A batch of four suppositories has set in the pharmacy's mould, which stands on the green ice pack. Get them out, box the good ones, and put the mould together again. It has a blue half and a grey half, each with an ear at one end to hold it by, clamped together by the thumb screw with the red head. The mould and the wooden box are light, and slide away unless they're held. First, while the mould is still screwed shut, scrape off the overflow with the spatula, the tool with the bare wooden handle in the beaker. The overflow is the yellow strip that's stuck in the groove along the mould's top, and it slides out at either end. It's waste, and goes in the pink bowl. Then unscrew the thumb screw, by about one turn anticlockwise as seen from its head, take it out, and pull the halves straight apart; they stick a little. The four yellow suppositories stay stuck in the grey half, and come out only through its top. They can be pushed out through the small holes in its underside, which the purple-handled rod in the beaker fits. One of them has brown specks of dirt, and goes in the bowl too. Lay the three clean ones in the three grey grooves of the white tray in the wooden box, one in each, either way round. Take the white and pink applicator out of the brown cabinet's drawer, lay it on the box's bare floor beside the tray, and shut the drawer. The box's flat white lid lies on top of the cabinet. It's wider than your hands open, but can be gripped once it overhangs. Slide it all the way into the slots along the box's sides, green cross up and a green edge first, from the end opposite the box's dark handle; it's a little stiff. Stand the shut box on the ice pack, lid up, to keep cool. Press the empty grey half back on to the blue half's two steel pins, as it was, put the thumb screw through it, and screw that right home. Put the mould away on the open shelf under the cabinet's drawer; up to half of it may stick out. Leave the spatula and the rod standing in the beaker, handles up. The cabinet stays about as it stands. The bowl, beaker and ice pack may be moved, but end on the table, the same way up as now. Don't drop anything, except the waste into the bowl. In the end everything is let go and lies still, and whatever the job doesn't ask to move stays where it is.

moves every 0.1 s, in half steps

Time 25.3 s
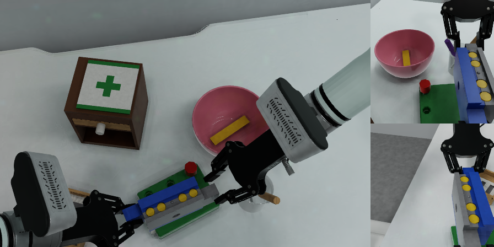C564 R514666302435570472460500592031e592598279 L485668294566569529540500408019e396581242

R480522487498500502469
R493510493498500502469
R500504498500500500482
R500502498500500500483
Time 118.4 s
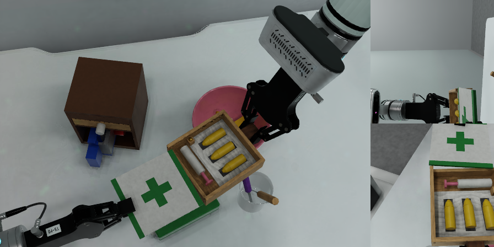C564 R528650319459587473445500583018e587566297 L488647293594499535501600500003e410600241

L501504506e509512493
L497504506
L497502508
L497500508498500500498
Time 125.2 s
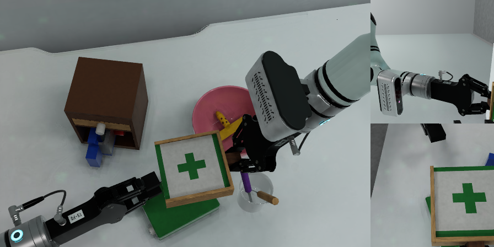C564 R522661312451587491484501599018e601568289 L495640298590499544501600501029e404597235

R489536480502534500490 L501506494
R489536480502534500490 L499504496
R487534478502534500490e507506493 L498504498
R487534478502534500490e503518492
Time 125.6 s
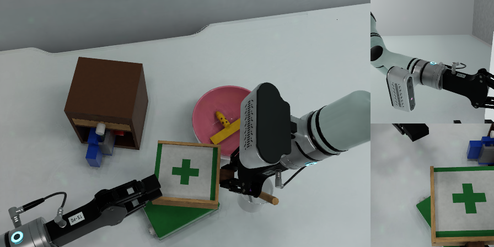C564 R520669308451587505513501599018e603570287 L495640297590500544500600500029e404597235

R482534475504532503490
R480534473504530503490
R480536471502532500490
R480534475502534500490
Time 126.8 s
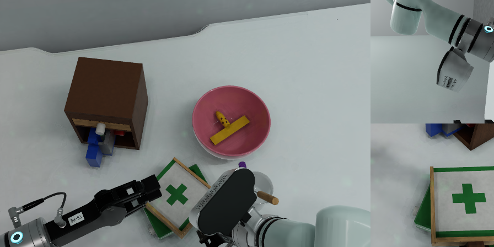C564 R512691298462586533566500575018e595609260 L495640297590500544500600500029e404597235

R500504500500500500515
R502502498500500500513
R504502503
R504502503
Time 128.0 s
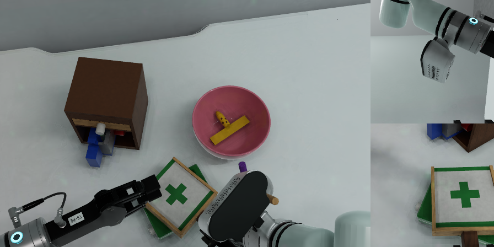C564 R515684294462586533566500575031e599607259 L495640297590500544500600500030e404597235

R507480495
R507484497
R507484497
R507486497
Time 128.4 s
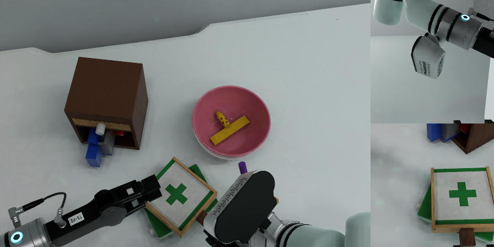C564 R517681293462586533566500575031e601606259 L495640297590500544500600500030e404597235

R505486497
R505486497
R502492498
hold
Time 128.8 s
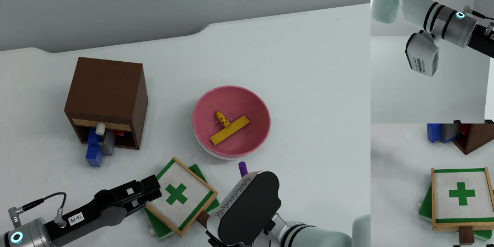C564 R517679293462586533566500575031e602605259 L495640297590500544500600500030e404597235

hold
hold
hold
hold
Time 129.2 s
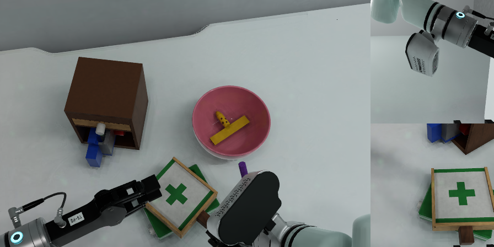C564 R517679293462586533566500575031e602605259 L495640297590500544500600500030e404597235

hold
hold
hold
hold
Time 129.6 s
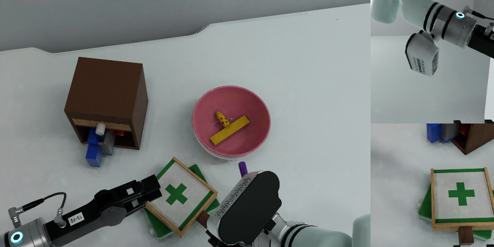C564 R517679293462586533566500575031e602605259 L495640297590500544500600500030e404597235

hold
hold
hold
hold
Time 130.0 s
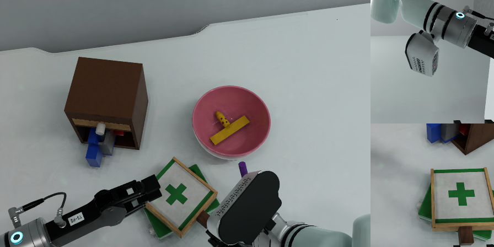C564 R517679293462586533566500575031e602605259 L495640297590500544500600500030e404597235

done
